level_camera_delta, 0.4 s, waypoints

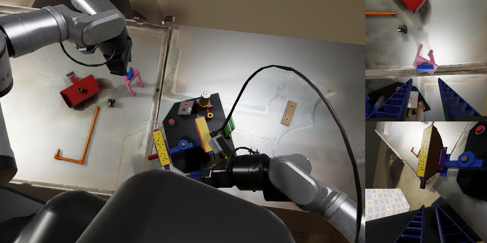R 23 806 44, -80 60 6, 57 72 40, 22. L -179 810 386, -2 100 1, 16 0 99, 50. Camera 973, 0 97 25, 100 0 0

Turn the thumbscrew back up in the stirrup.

R500500500500500500499 L503500500501500502501
